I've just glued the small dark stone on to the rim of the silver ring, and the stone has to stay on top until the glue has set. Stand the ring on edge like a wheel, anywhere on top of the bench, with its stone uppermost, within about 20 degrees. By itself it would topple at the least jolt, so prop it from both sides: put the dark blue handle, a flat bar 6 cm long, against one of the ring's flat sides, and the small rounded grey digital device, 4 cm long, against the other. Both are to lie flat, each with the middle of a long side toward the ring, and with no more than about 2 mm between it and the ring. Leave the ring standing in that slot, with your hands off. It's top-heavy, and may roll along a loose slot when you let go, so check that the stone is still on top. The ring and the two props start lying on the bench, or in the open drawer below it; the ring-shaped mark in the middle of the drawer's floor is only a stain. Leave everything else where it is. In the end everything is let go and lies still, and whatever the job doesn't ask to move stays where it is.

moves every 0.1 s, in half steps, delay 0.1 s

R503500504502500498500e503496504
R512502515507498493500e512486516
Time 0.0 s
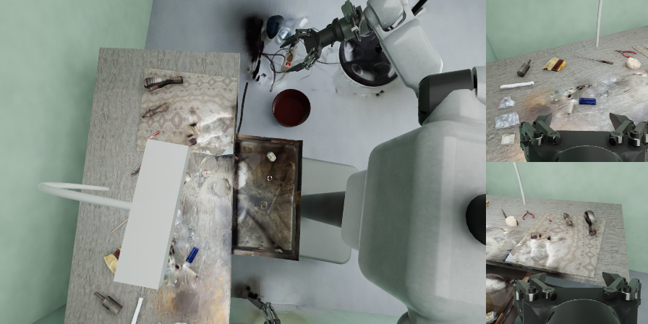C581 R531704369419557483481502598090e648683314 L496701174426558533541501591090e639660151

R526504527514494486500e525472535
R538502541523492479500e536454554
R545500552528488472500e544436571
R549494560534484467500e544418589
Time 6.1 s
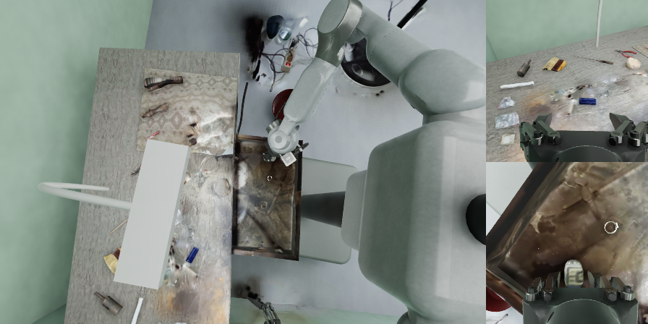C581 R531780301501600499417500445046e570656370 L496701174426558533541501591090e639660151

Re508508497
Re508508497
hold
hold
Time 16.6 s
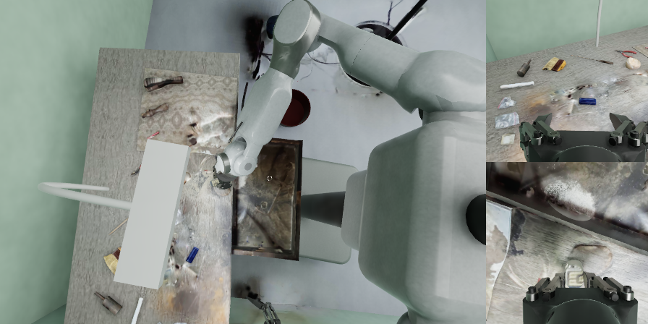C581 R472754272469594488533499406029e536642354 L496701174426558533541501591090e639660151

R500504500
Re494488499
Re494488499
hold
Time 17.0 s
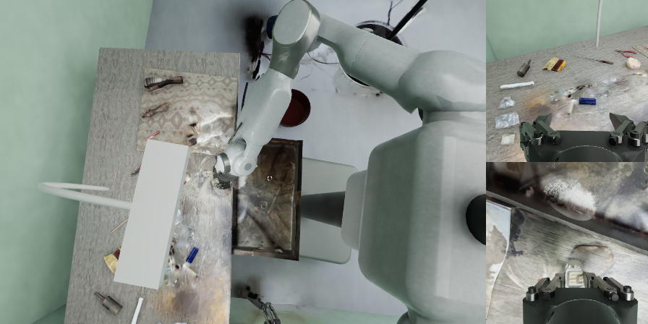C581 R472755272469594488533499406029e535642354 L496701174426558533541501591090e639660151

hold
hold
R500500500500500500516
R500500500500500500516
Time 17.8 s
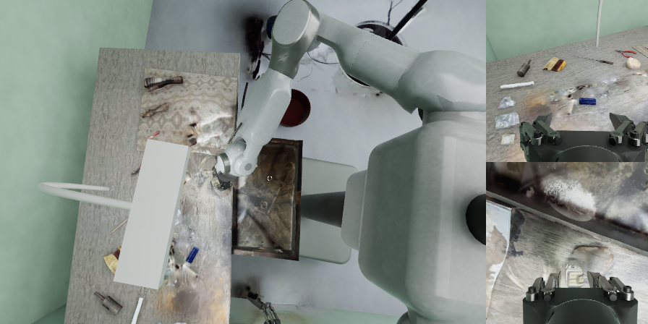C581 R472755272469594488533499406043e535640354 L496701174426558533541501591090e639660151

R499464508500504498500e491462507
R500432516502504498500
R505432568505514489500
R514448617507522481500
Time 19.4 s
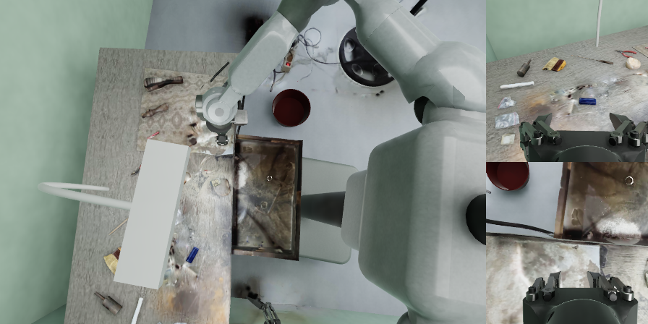C581 R480741313496600500503500400043e543618367 L496701174426558533541501591090e639660151

L503508506497496494460
L506516513497492490460
L507518525496490486460
L510524527494486483477e468430397
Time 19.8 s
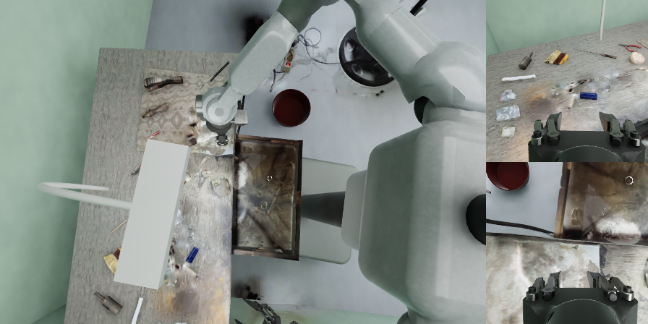C581 R480741313496600500503500400043e543618367 L497704175427563528537501593055e637659149

L510522531494488485489
L520528530494492483500e440418389
L518524528496492484500e434444414
L513520524496492486500
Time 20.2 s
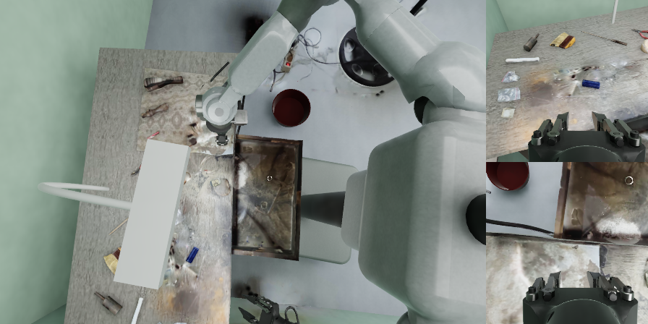C581 R480741313496600500503500400043e543618367 L498708179432571518527501596038e628647130

L512522529498492484500
L510522531498490484500e412496449
L511524533498488484500
L513526537498486484500
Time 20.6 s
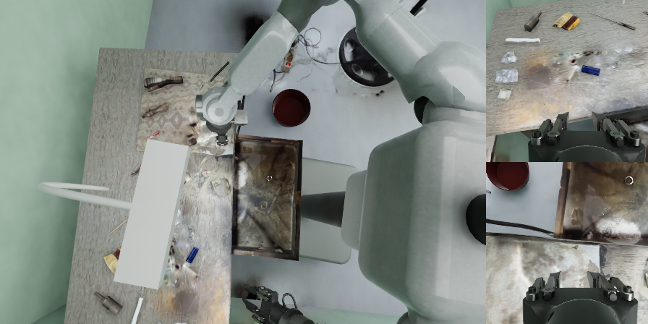C581 R480741313496600500503500400043e543618367 L501713183440579510518501598038e612645120

L512528541498486482500e410550490
L512528545500486482500e405556499
L510532547499484480500
L514538555501482478500
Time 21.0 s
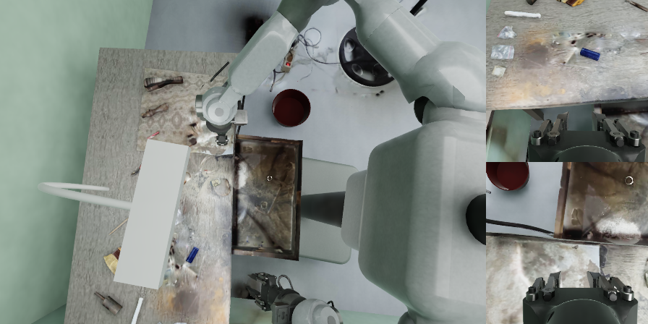C581 R480741313496600500503500400043e543618367 L504720190451587502506501600038e595656119

L509534553502484482500e429576544
L508530545502486484500e404520505
L506524531500488486500
L505520525500490488500
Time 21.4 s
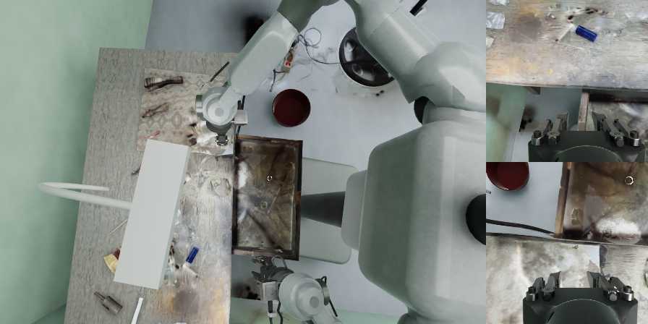C581 R480741313496600500503500400043e543618367 L507726200464593498493500600038e578668125

L505522524498488488500
L508526531500486488500e373454501
L507530537500486486500
L512534547502484484500
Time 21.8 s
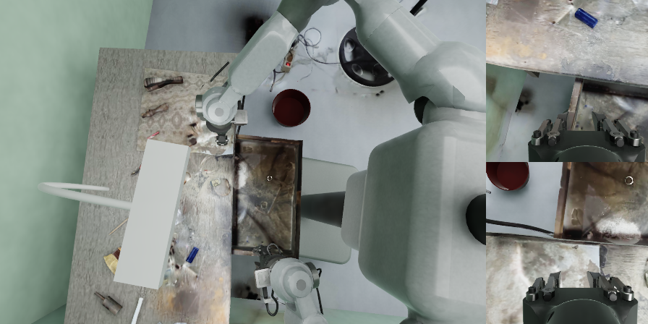C581 R480741313496600500503500400043e543618367 L509731207474596496483499598038e552659123

L516548571505476477500
L523562592508468471500
L522566602508466471500e439548583
L522566602510466472500
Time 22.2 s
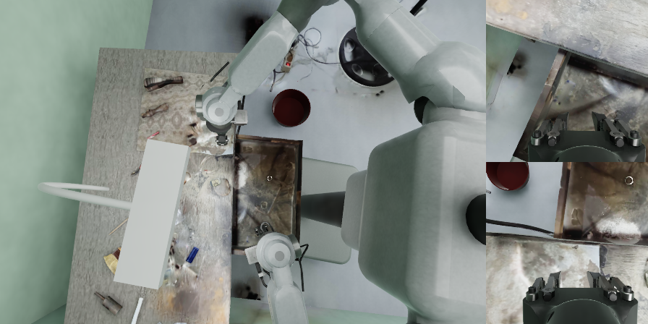C581 R480741313496600500503500400043e543618367 L515742224493600498464499593038e536663135

L524564602511466476500
L526564601511466476500
L529562607513468478500e493544568
L524562606513468480500e499540565
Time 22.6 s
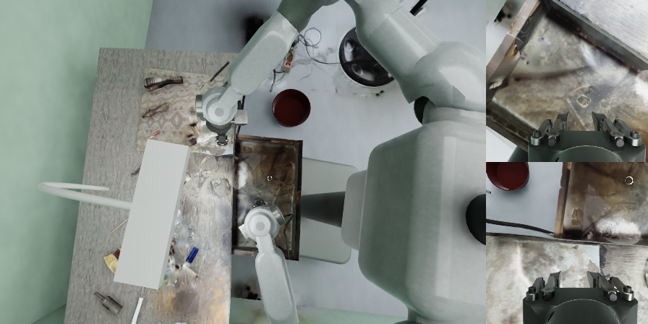C581 R480741313496600500503500400043e543618367 L520754246510599508443499582038e533675151

L524562602514472482500
L526564603514470482500
L523562582510476486500
L517558562507482489500
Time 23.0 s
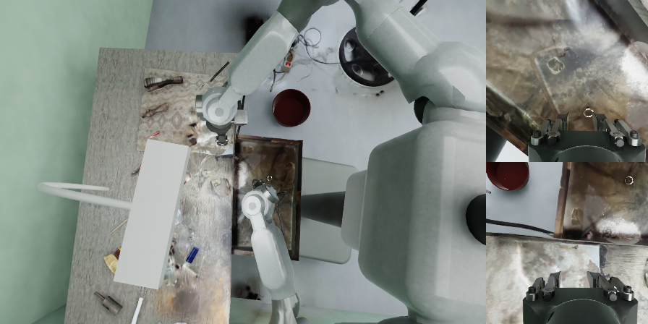C581 R480741313496600500503500400043e543618367 L525766268519596522427499568038e535684164

L511546537505488493500
L507534523503492495500e532524524
L503518508e522516513
L503506504
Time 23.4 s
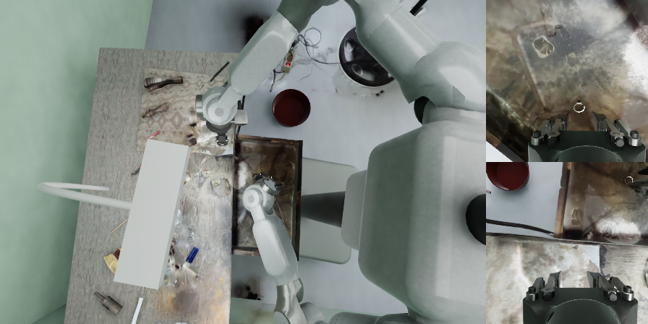C581 R480741313496600500503500400043e543618367 L527774276521594527422499562038e540689171

hold
hold
hold
L502508500
L504516499
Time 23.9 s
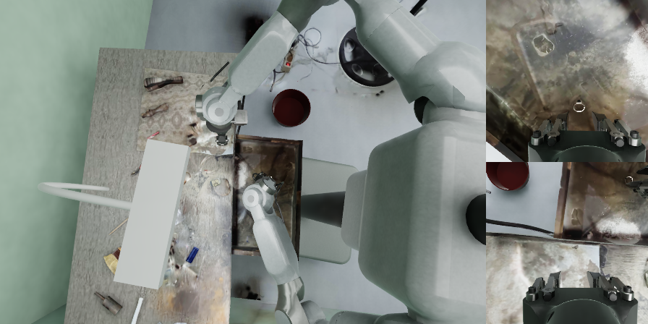C581 R480741313496600500503500400043e543618367 L527774276521594527422500562038e541690172

L504514499
L504514499
L502514502
L502514500
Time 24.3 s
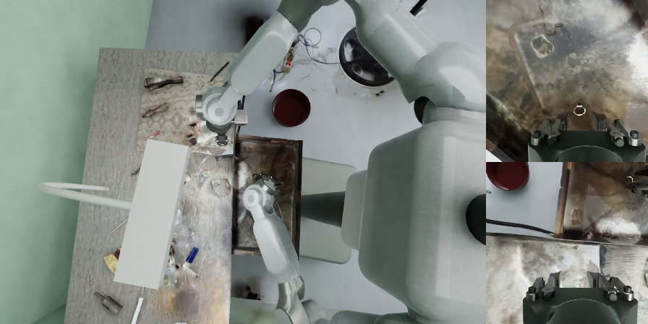C581 R480741313496600500503500400043e543618367 L528777276521594527421500562038e542690172

L502514500
L502512500e513508506
L504510499e513508506
L502504500
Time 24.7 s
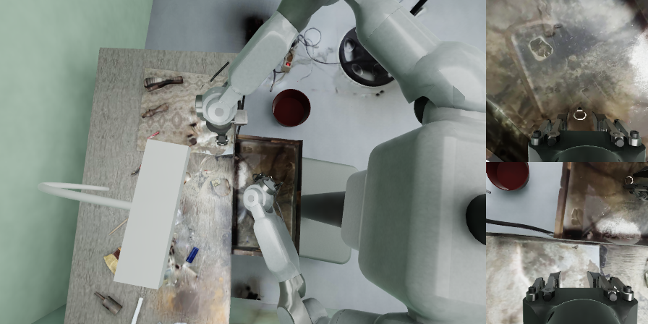C581 R480741313496600500503500400043e543618367 L528779276521594527422500562038e543691173

L500504500
hold
hold
L502502498
L502502498
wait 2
L502504498500500500494
L502504498500500500494
L500504498500500500487
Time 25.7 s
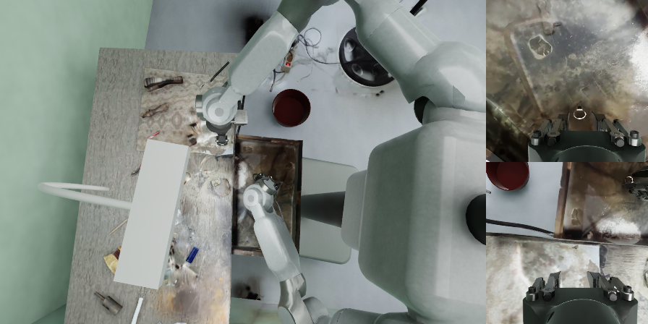C581 R480741313496600500503500400043e543618367 L528779277521594527422500562035e544691173

L500504498498500500487
L499504496498500500487
L499504496500500500487
L498502498500500500489
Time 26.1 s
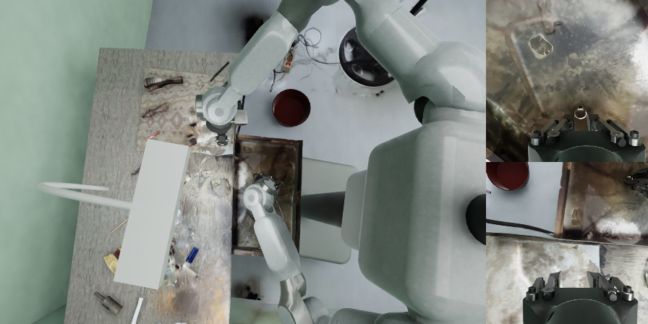C581 R480741313496600500503500400043e543618367 L528780277521594527422500562020e544691174

L498502498500500500490
L497502496498498500494
L497502496498498500494
L498474498500500500494
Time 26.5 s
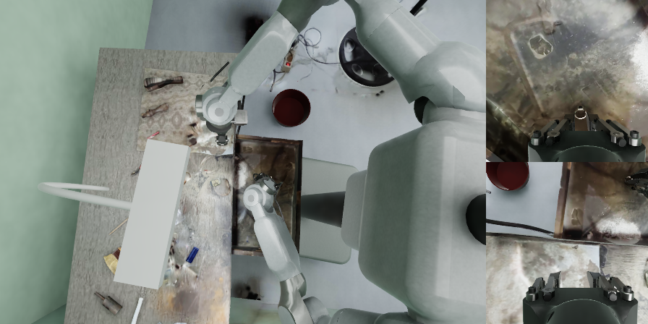C581 R480741313496600500503500400043e543618367 L528780277521594527422500562020e544691173

L498444498500502502504
L490402501499508504500
L484376504495514507500
L468388502490530515500
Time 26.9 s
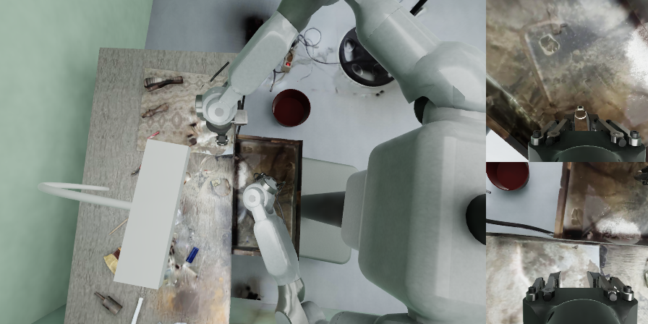C581 R480741313496600500503500400043e543618367 L528767275522595523424502565020e539689172

L461410497487542520500
L459438495485544522500
L459458494485544524500e406432535
L462474491485544524500e405420531
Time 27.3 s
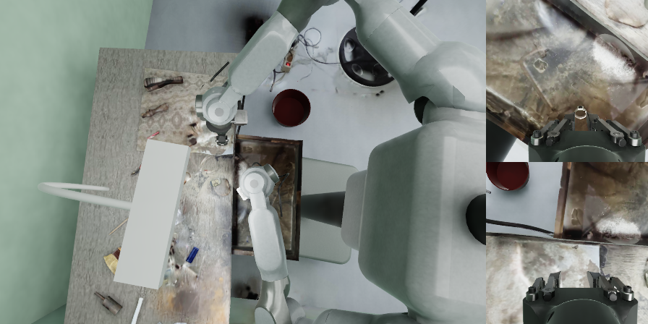C581 R480741313496600500503500400043e543618367 L520751274513599508445500583020e524680177

L454478488486546528500
L458484490490546528500
L462486491492546527500e448440521
L462488491492544527500e450434517
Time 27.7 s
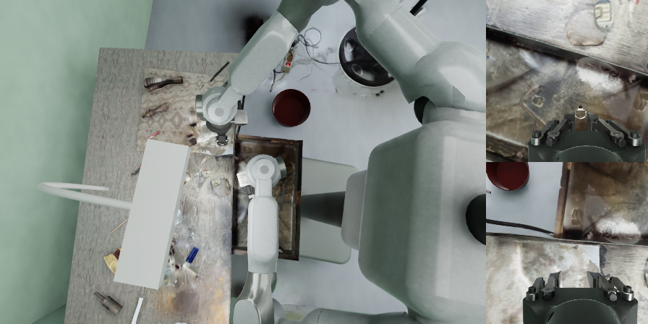C581 R480741313496600500503500400043e543618367 L512747272495600498474500597020e510667182

L460486489494544527500
L462492489496544527500
L464492489498544529500e469444494
L466494488502544528500e468438488
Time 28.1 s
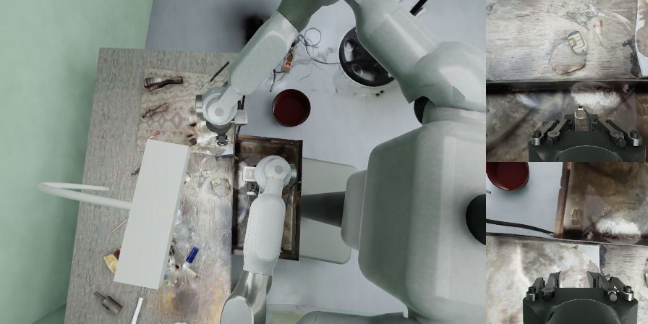C581 R480741313496600500503500400043e543618367 L503745270474597499505502600020e503657183

L462492487502546528500
L464496485504546528500
L466496488507544525500
L470500484507542525500
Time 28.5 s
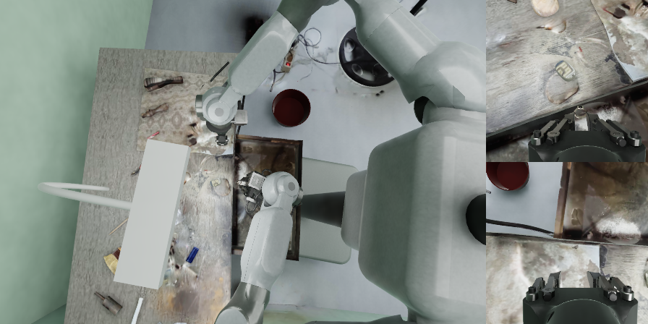C581 R480741313496600500503500400043e543618367 L495744269456589514537503593020e499647178

L468498486509544525500
L470502486511544523500
L464500485513542522500
L465504483515542520500e519476429
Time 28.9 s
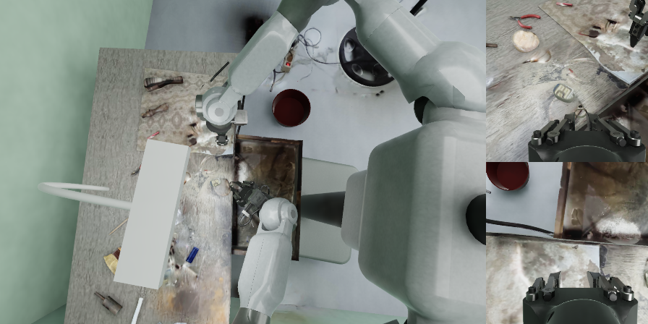C581 R480741313496600500503500400043e543618367 L488743268449577538564505576020e499640167

L463504483517542520500e523480430
L459510479519540518500
L457510482521540517500
L457518480518532516500
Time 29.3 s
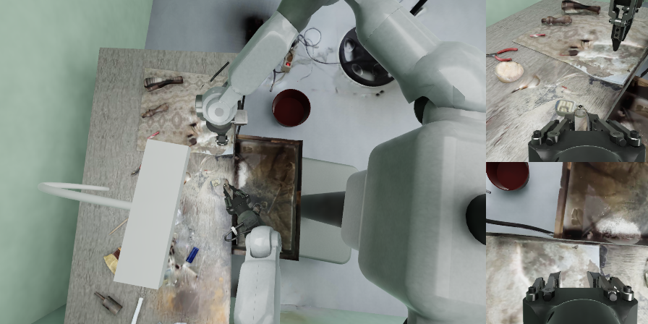C581 R480741313496600500503500400043e543618367 L482743267456563565585505552020e503636155

L463526479514526512500
L476532485509518507500
L480534487505510505500e510526499
L491520495502506502500e508520497
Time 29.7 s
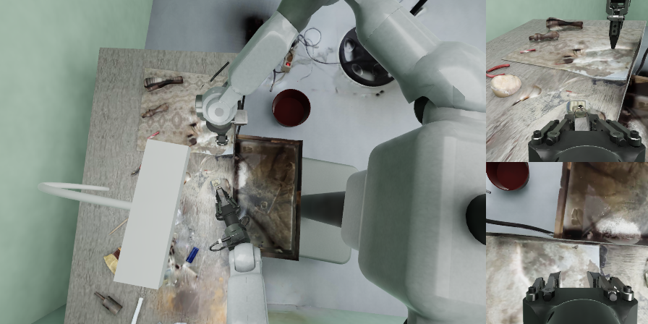C581 R480741313496600500503500400043e543618367 L476748264465553577593507537020e504637153

L494506497
L494498499
hold
hold
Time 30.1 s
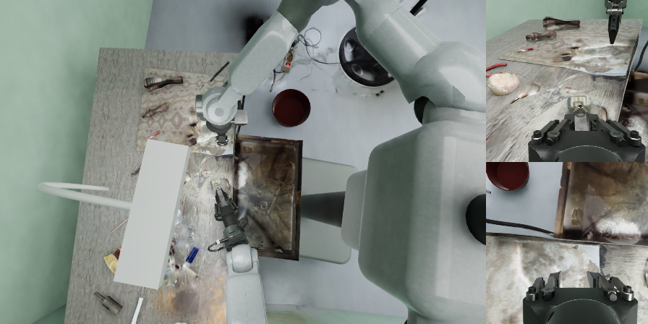C581 R480741313496600500503500400043e543618367 L476750264466552578593507535020e505639152

L497502505
L497506506
L499508510
L499508510
L497506510500502500500
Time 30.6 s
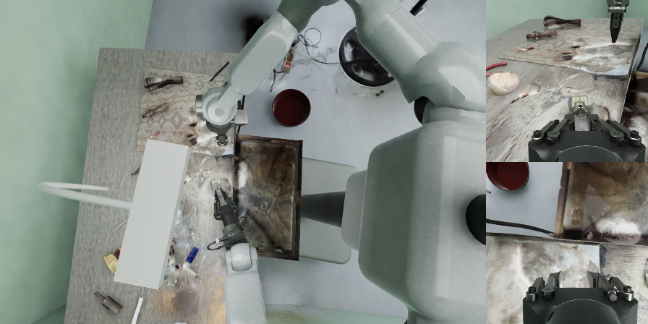C581 R480741313496600500503500400043e543618367 L475751265466552578593508536020e505640154

L499506506
L500506502
L502506502
L503504504
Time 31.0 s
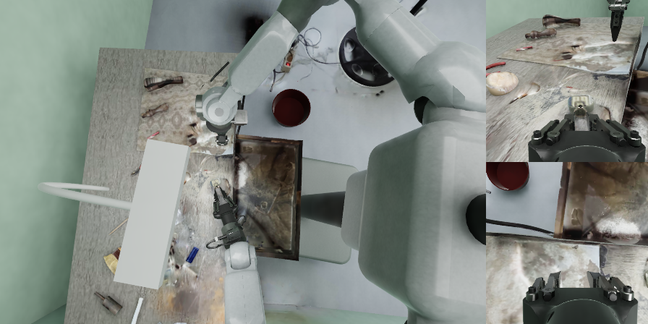C581 R480741313496600500503500400043e543618367 L474752266466552578593508535020e504641155

L503504504
L502504502
L502504502
L502504502
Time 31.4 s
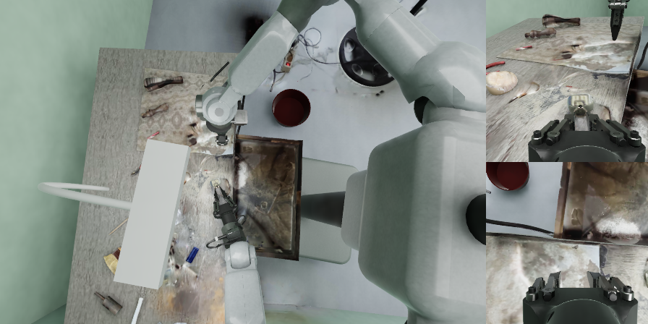C581 R480741313496600500503500400043e543618367 L474753266466552578593508535020e504641155

L500500500
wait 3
L501500504
L501500506
L501502508
L501502506
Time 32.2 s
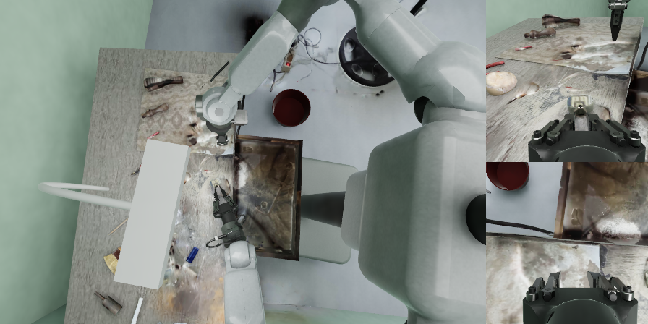C581 R480741313496600500503500400043e543618367 L474753267467552578593507535020e504641155

L499500504
hold
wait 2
L500502502500500500514
L500502500500500500513
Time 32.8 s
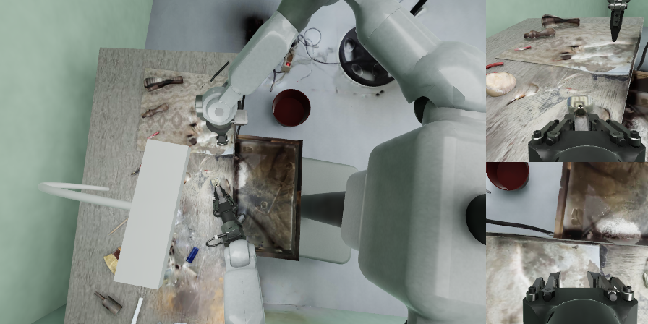C581 R480741313496600500503500400043e543618367 L474753267467552578593508535021e504642156

L500500500500500500509
hold
hold
hold
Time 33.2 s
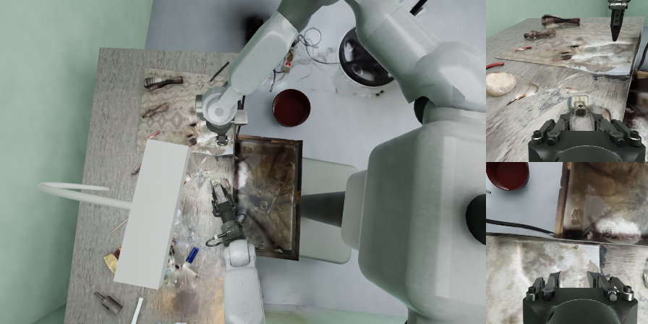C581 R480741313496600500503500400043e543618367 L474753267466552578593508535031e504642156

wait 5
L504496497500500500540
L505494493502500500540
L509480479502500498534
L514468468502500498516
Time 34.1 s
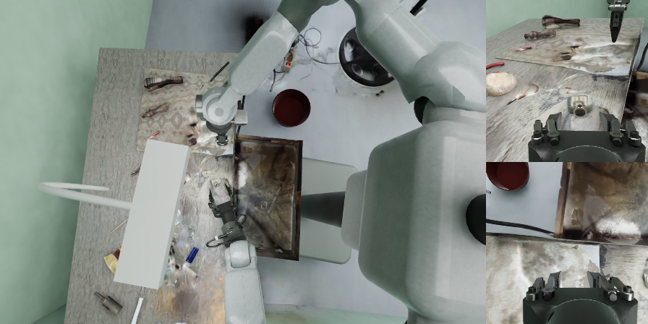C581 R480741313496600500503500400043e543618367 L475752266467552579593507535066e505640154

L493456434491486493506
L473452407482474488500
L459462393482466486500e549456417
L458482387479462483500e554476424
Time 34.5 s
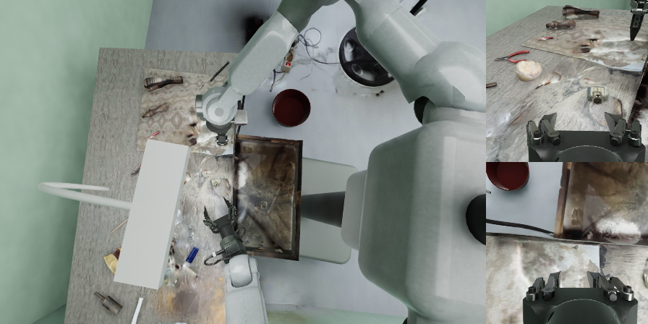C581 R480741313496600500503500400043e543618367 L471744250460561569588505547076e509631143

L457494381479458481500
L454490387483460482500
L452494383483460480500
L447498378483460478500e538492465
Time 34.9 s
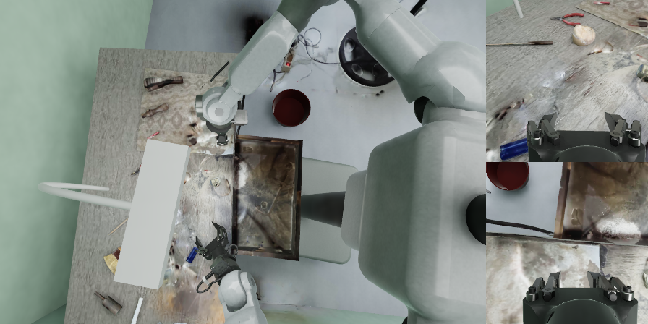C581 R480741313496600500503500400043e543618367 L462744225454576545571501571076e518626131

L452504400487468482500e531506474
L460514415492472485500
L476522443495480491500
L480524460495486495500
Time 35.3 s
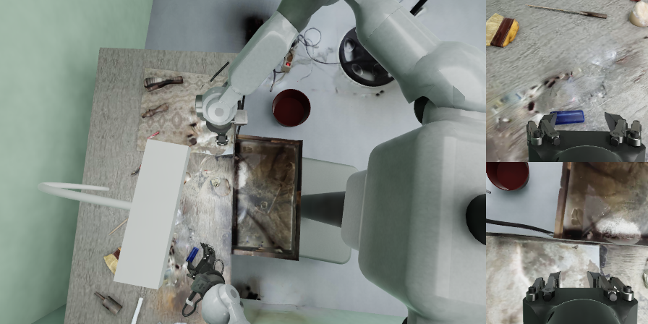C581 R480741313496600500503500400043e543618367 L454746206456585528554499584076e523626127

L493516481497494496500
L495504495
hold
hold
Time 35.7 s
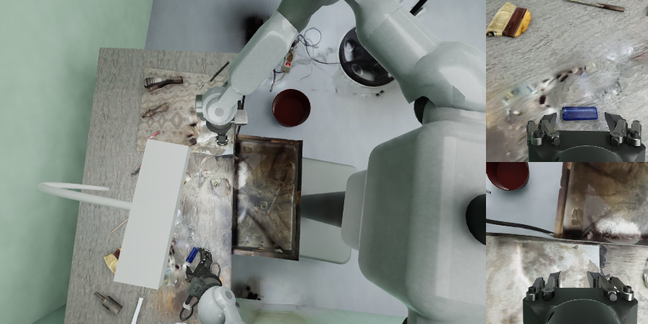C581 R480741313496600500503500400043e543618367 L453748202457587525550500587076e522627127

L498510500
L494520503500498500500
L494520503
L492516503
L494514501
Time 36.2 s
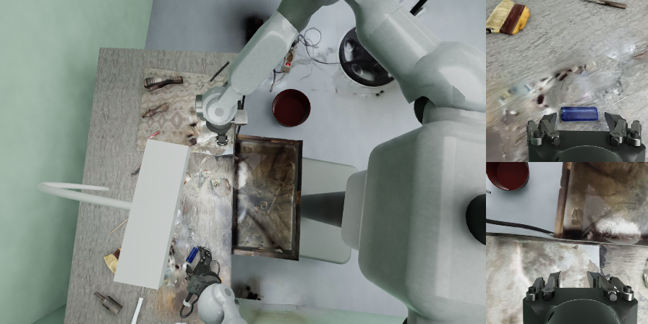C581 R480741313496600500503500400043e543618367 L452751203457587525549500587076e521628129

L498514500
L500510498
L500508500
L500504500
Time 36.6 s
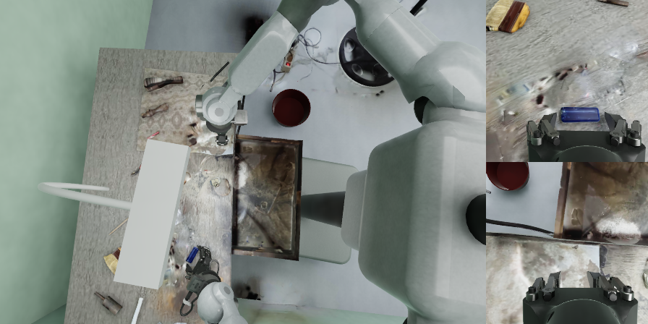C581 R480741313496600500503500400043e543618367 L452753203457587525549499587076e520629130

hold
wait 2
L500502498500500500491
L500502498500500500491
L500500498500500502482
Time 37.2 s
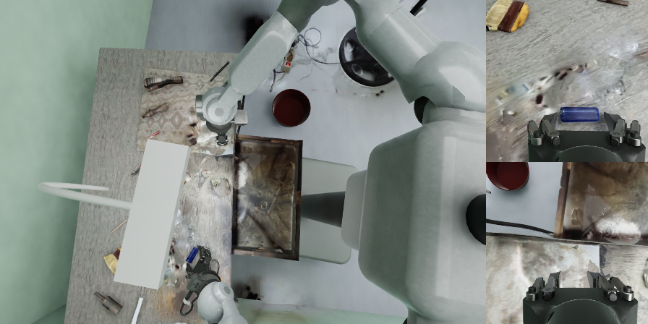C581 R480741313496600500503500400043e543618367 L452753203457587525549499587072e520629130

L500500500500500502482
L502502500500500500484
L502502500500500498488
L502502500500500498491
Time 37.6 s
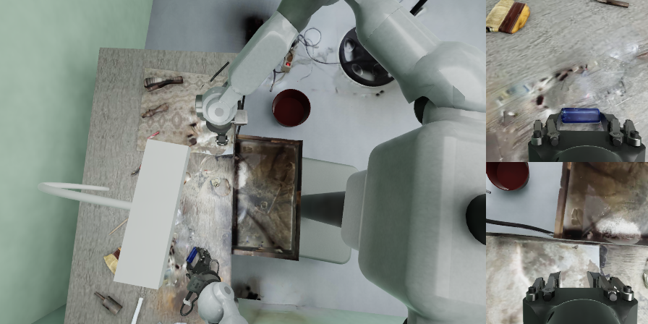C581 R480741313496600500503500400043e543618367 L451753203456586525549500587061e520629130

L502502500500500500491
hold
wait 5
L507476509500504500490
L511448519500506498490
